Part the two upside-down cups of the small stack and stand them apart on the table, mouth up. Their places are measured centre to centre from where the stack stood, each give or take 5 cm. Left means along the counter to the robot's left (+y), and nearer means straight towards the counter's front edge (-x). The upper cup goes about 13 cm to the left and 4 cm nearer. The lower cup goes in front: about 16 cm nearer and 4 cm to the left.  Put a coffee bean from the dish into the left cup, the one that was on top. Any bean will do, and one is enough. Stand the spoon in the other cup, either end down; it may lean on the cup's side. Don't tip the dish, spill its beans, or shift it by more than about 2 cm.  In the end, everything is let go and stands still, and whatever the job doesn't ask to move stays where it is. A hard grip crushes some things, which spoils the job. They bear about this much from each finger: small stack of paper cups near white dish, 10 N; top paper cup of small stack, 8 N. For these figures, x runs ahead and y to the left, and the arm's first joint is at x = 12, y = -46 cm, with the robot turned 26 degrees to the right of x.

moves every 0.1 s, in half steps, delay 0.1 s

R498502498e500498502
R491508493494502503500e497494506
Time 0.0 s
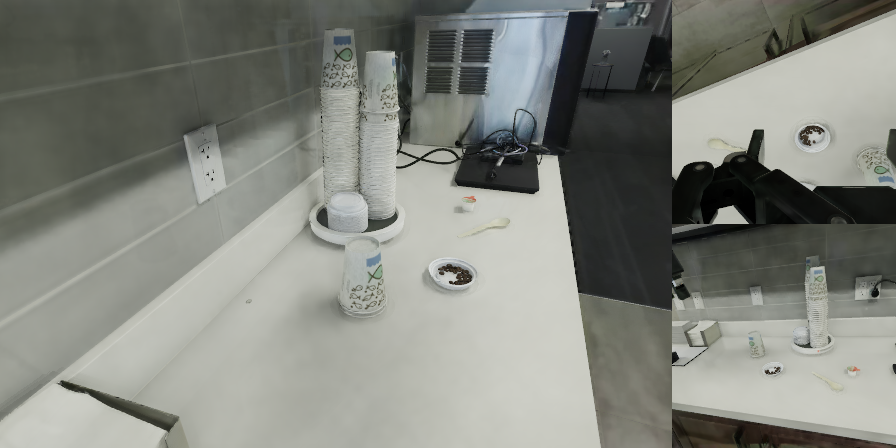C528 R603528369491598518428506431084e672475255

R480518487487502506500e494486517
R464528477477506509500e490476528
R449536469465508513500e484464543
R438542458456512516500e480456557
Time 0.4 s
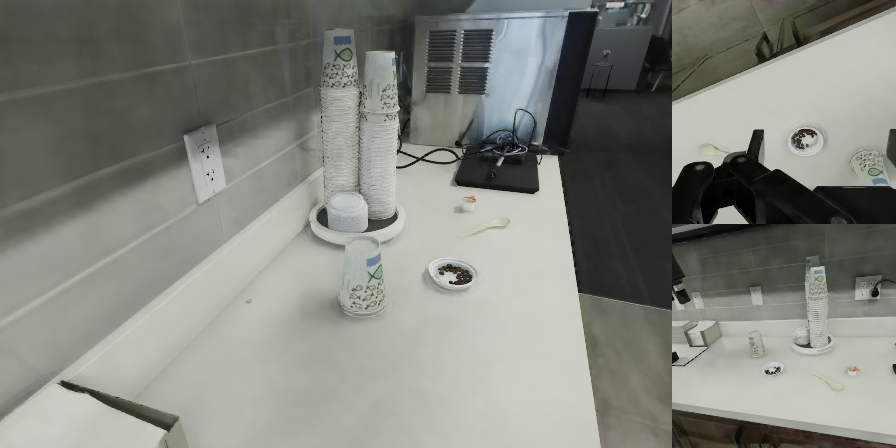C528 R600531367488599511427499432084e671474257

R426546450446514518500e473448570
R417544443438516519500e467444581
R409540440432520520500e458440593
R400532437426522518500e450438604
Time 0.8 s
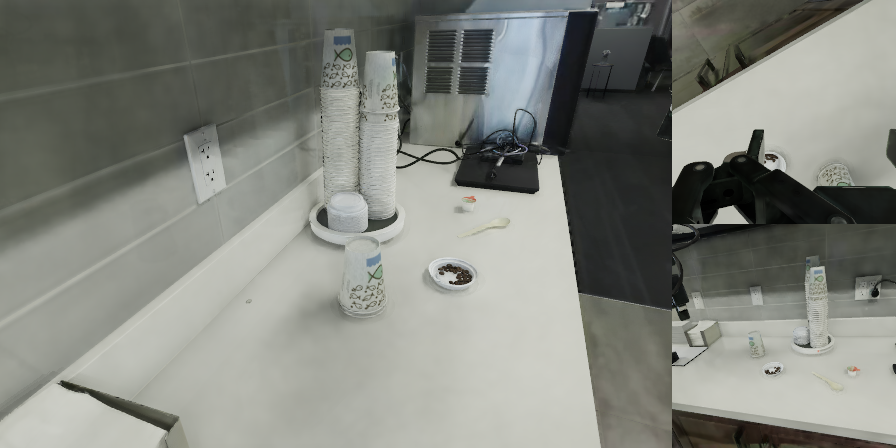C528 R589540358478596486423474441084e667467266

R392524438422526517500e441440613
R387516441417528516500e432442621
R380508448413532514500e421448626
R377502459411534512500e411454631
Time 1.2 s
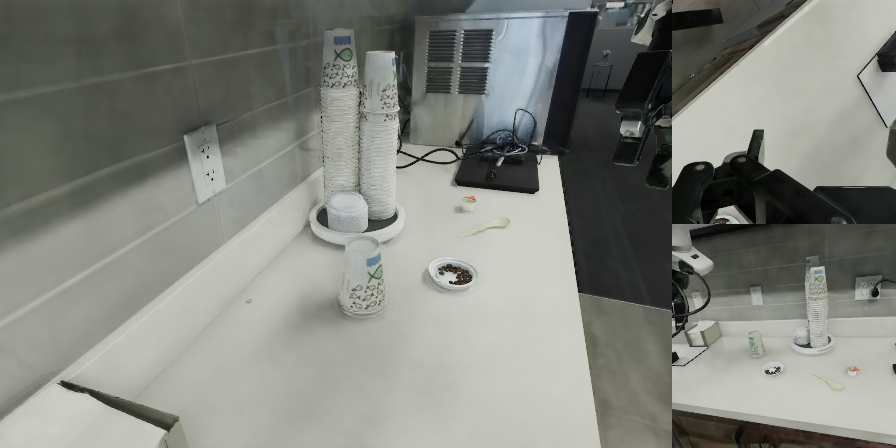C528 R573545347464581454421447468084e659460280

R373498471409536511500e402462635
R371498488409538511500e394472636
R370498506410542508500e388484637
R370502526412544506500e381496634
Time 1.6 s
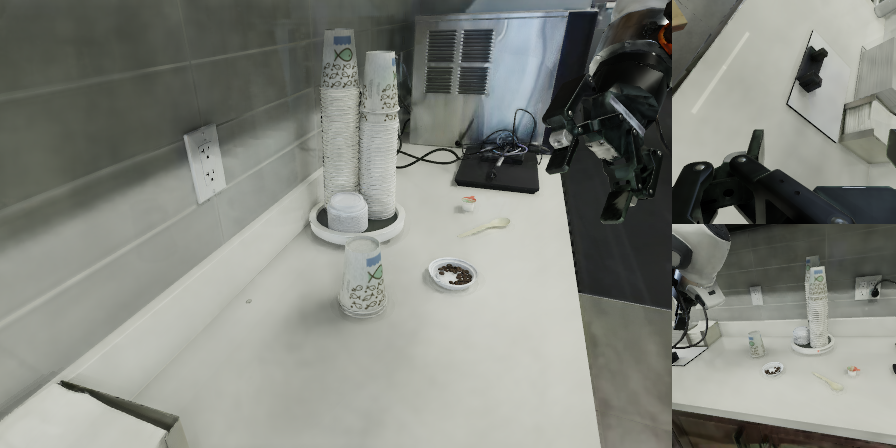C528 R554546342446552433424436511084e647456296

R373508544414544504500e377508630
R375518562416546504500e372520627
R382530581420546503500e371532621
R392544596426548502500e373542615
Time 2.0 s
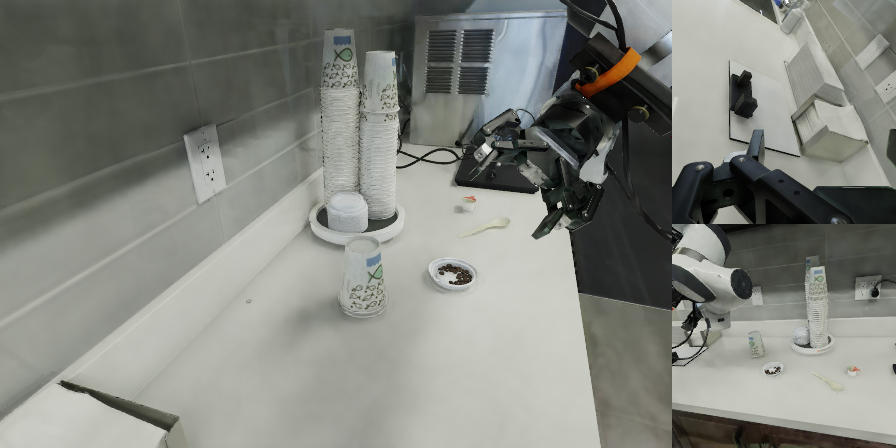C528 R536549347428522434435447554084e631457312

R404556608430548502500e373552604
R415568615437548501500e375562592
R428578619443546500500e378568582
R442586621450544501500e385574573
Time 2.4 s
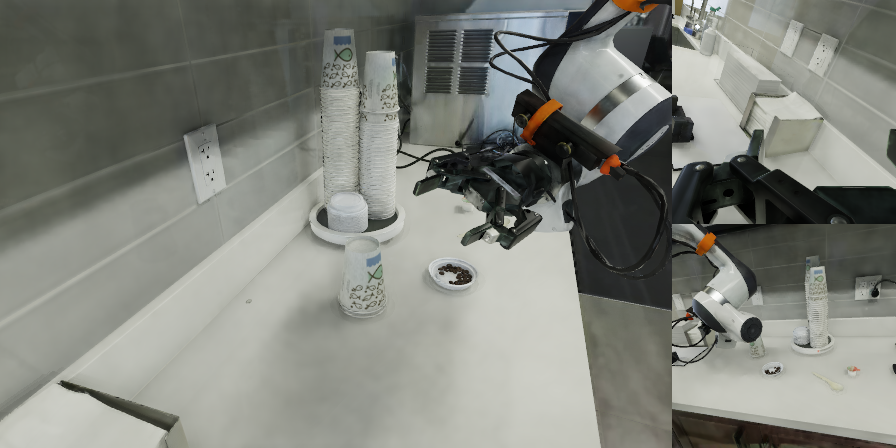C528 R523558362412502452454469583084e615464326

R456590621456544500500e392578564
R468592618462542501500e399580554
R479590610468538500500e407578545
R488584603472534502500e416576538
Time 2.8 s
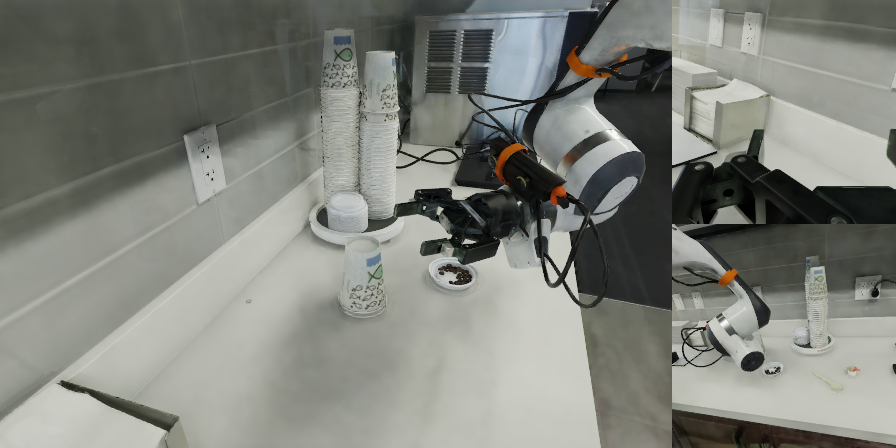C528 R519573379403495475476487596084e601473334

R495578594478532501500e425572531
R501568583482528500500e437566525
R504558572486524502500e446560518
R504544560488518502500e455552512
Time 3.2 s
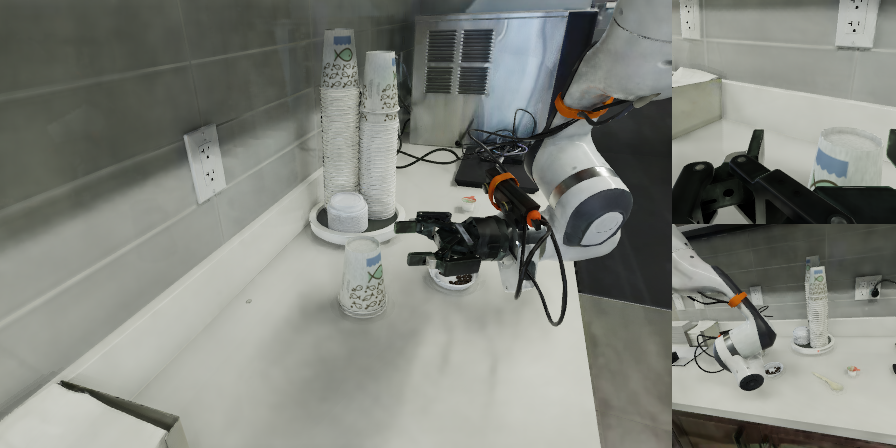C528 R520585391400495492493496600084e592482339

R503532548490514503500e463542509
R501518534492508503500e473530506
R497506523495504505500e482520502
R496496515
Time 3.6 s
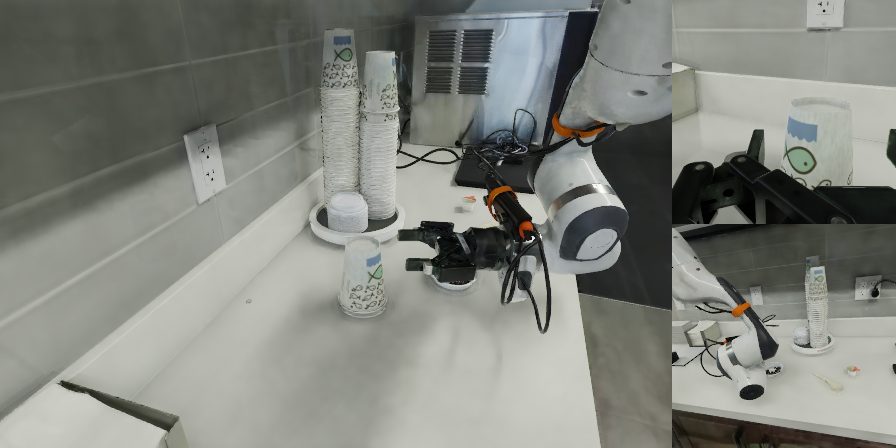C528 R521590396400496498498499600084e588487340

R493492511
R495490511
R495490511
R497494506
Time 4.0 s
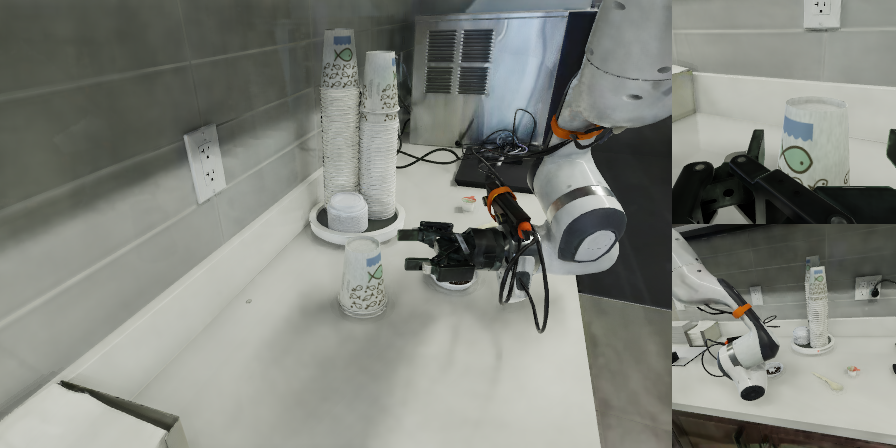C528 R520589397400494499499500600084e588488340

R497498505
hold
hold
hold
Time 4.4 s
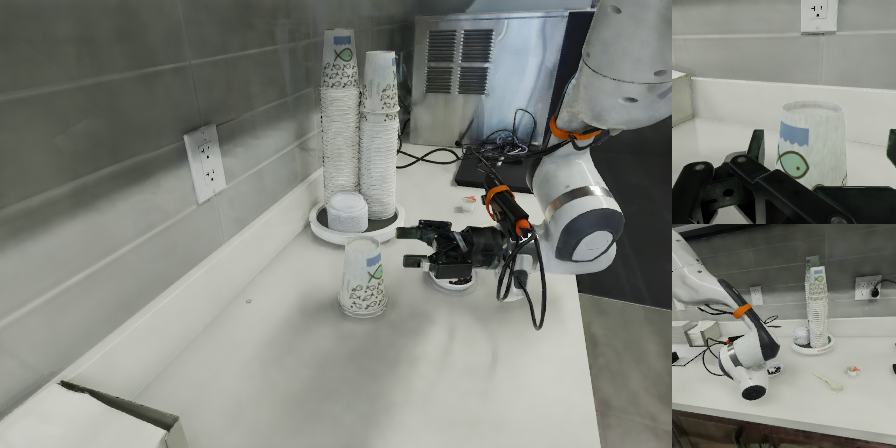C528 R520589397400493499499500600084e587488340

hold
hold
R480502499
R457504498
R435506495
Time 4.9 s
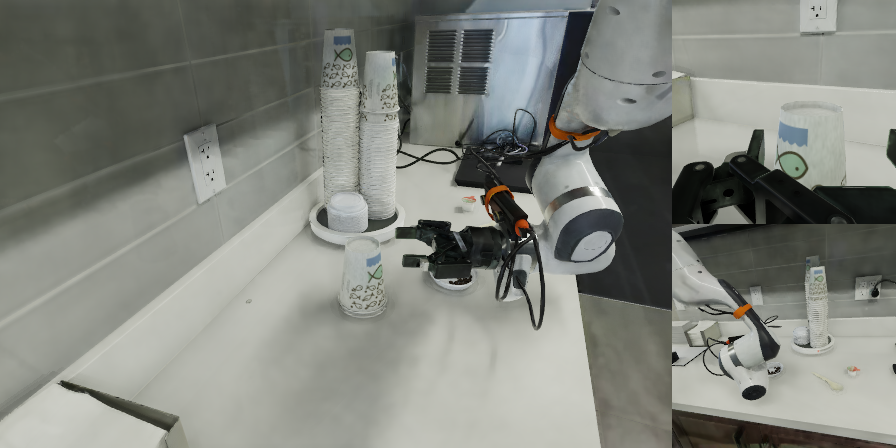C528 R519589398400493499499500600084e586489340

R421510495
R423514497
R431514499
R448512503
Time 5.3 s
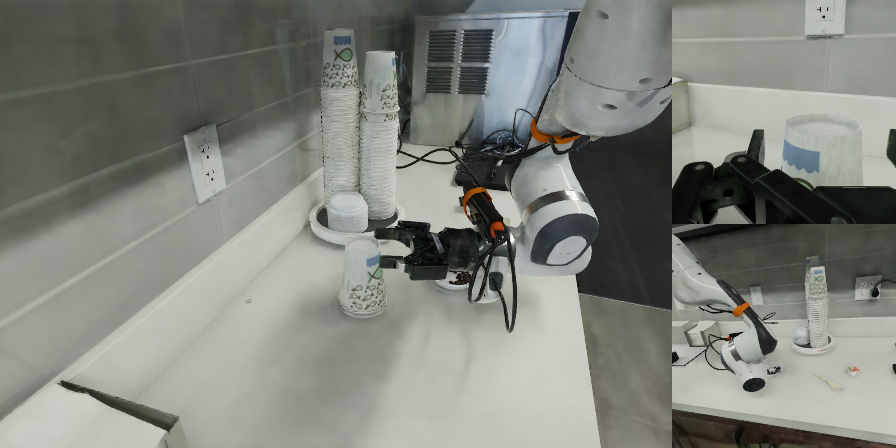C528 R508589396400491498498500600084e583490338

R461512507
R477510507499504494479
R487510506499504494479
R493510505499502496481
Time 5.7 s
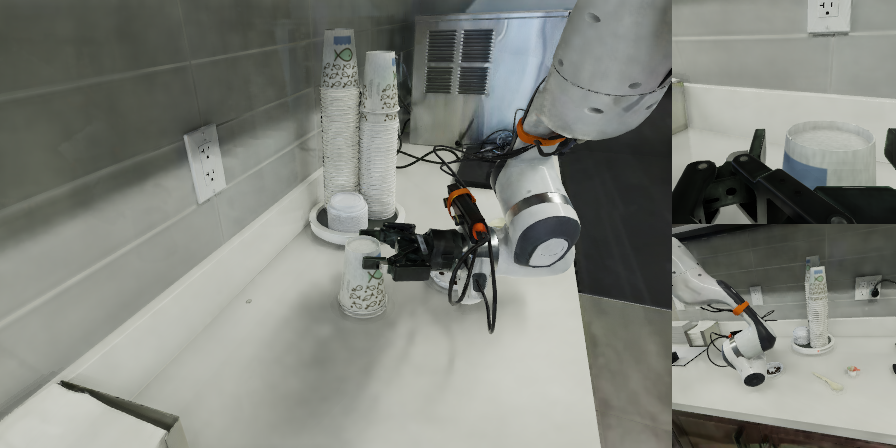C528 R504589396400492498498500600072e582491337

R495508505499502496490
R495508505
R494506503
R496502503
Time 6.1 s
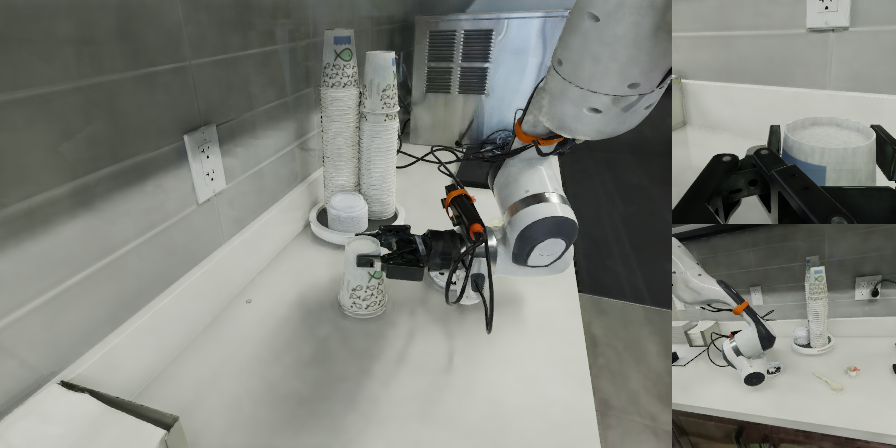C528 R503590396400494498498500600062e582491337

hold
R503496504
R505496503
R502496502
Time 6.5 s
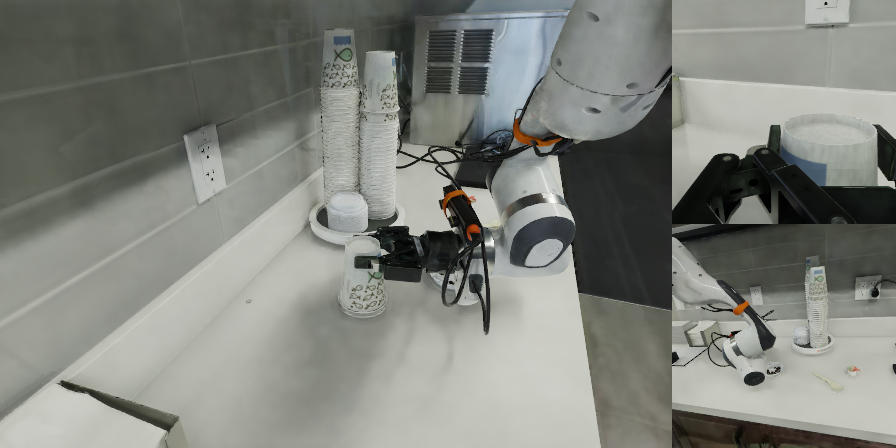C528 R503591397400494499499501600062e582491337

R502504498
R499510496
R497518496
R495526497502500498500
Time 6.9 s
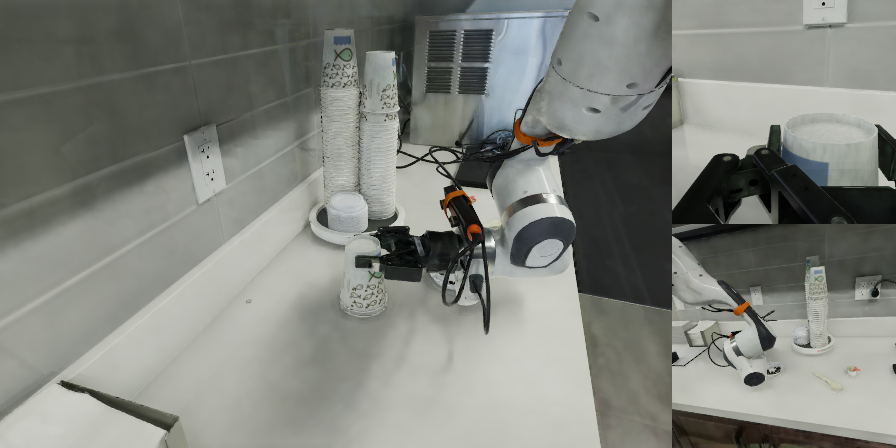C528 R503591397400494499499501600062e582491338

R496532499
R496536501503500495500
R498532500
R500532500503500495500
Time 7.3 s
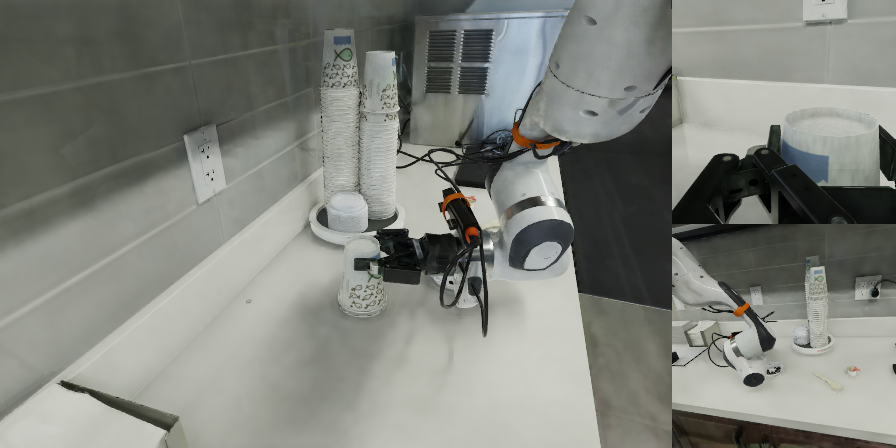C528 R502592397400494499499502600062e582492338

R500530498
R500530498
R500530498
R502530498
R504508497504500497500
R506484499504500499500
R507458495
R511430490
R512402486
R513384480
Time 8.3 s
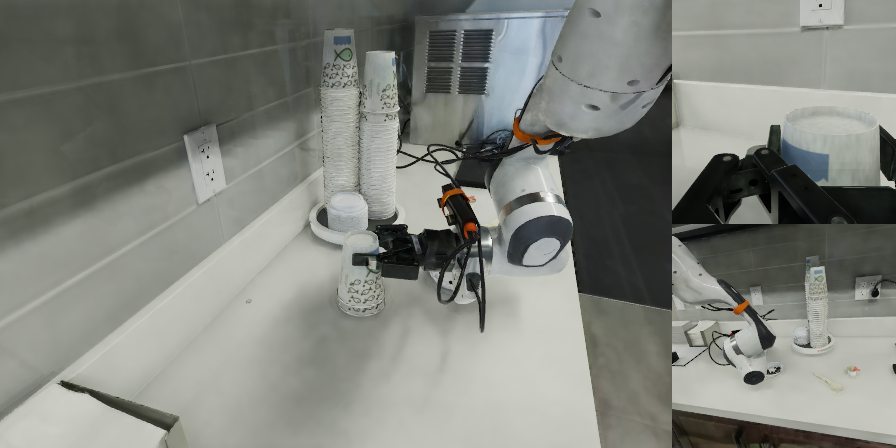C528 R502587398400493501501500600062e584488336

R515378476
R515376476
R513378480
R512382484496496499500
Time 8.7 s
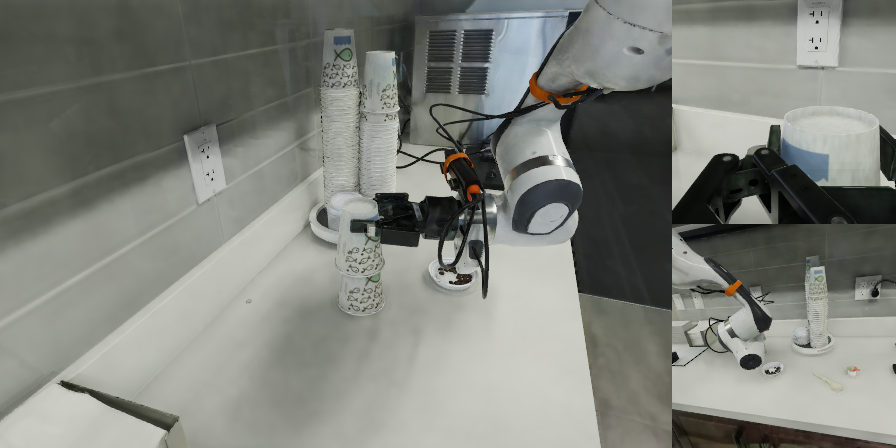C528 R501571399400493501501498600062e591478331

R512416482496496499500
R513450478496496499500
R515480476498494498500
R515496476498494498500
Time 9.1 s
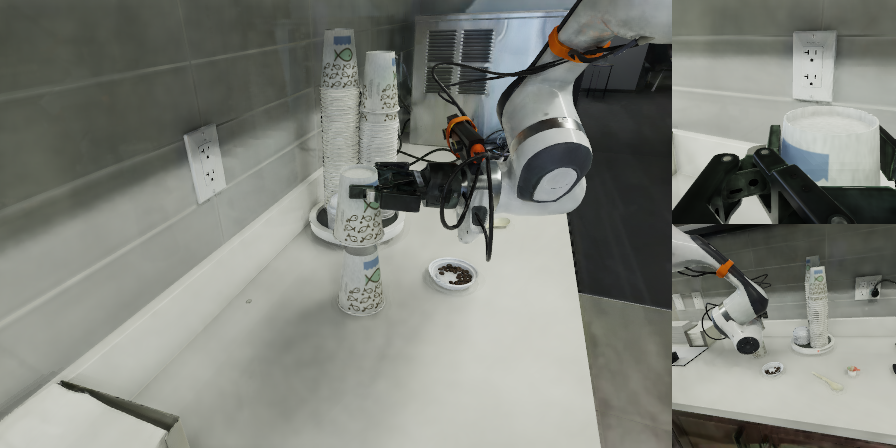C528 R501560400400493501502499600062e597472328

R511498478498494498500
R511496478498494498500
R508492483
R506490487
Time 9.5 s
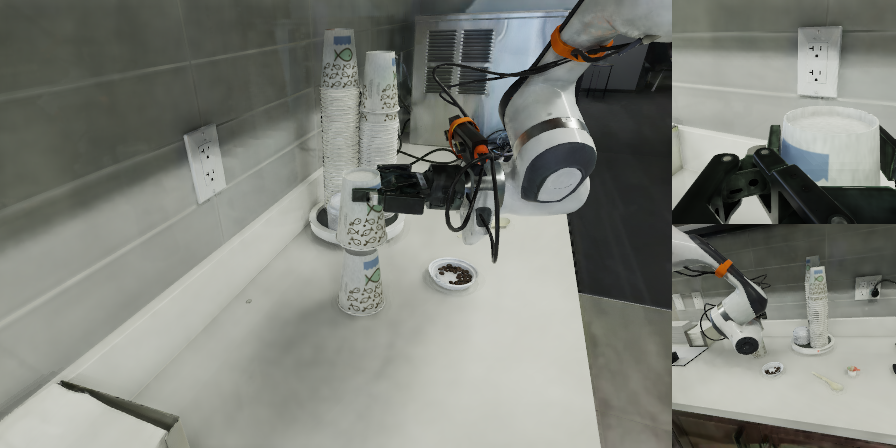C528 R502562398400495500500500600062e597472327

R505490491
R503492495
R502496498
hold
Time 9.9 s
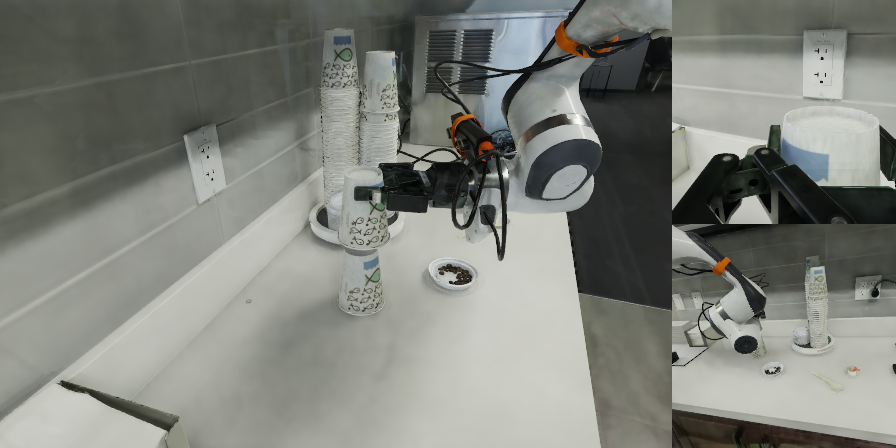C528 R503560397400494499499500600062e598471326

hold
hold
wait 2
R498502502549504501500
R498502502595506501500
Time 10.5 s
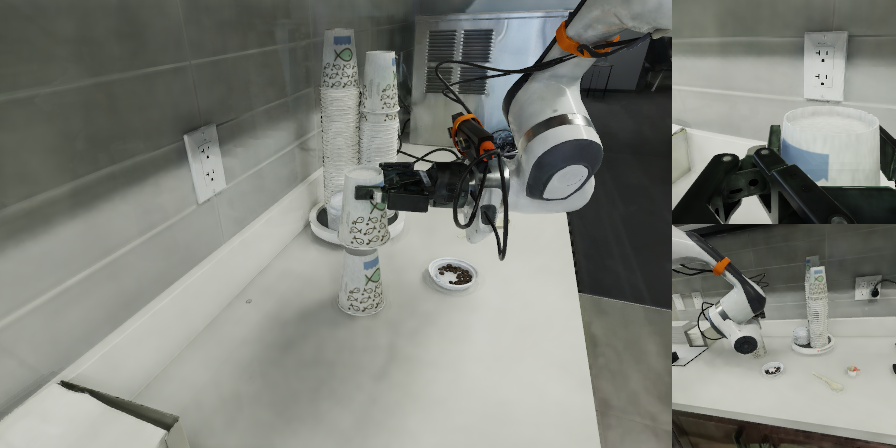C528 R503560397400494499499496600062e598471326

R498504502628510502500
R498506502605508502500
R496510503613510502500
R497510505628512502500
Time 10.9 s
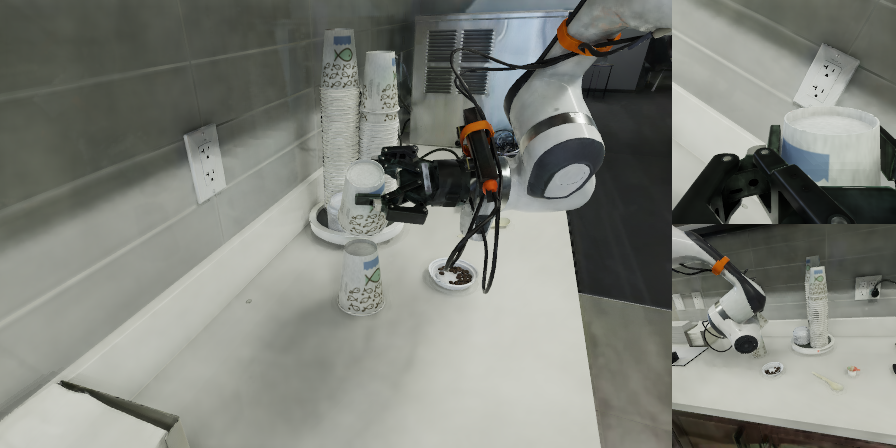C528 R503559396400494498501444583062e597471325

R495510507648512504500
R495510509652514503500
R495510509615512502500
R493508509618512504500
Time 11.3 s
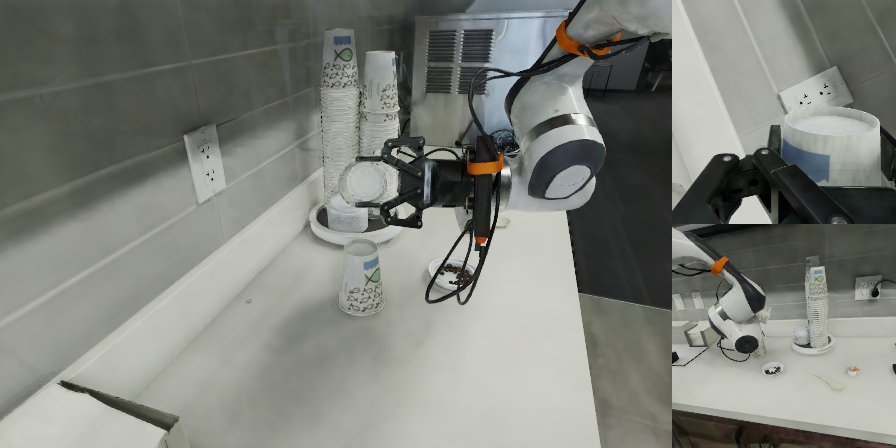C528 R503559396400494497505404528062e595471324

R493508509630512504500
R495508511650514505500
R495510509658514504500
R495510509662514506500
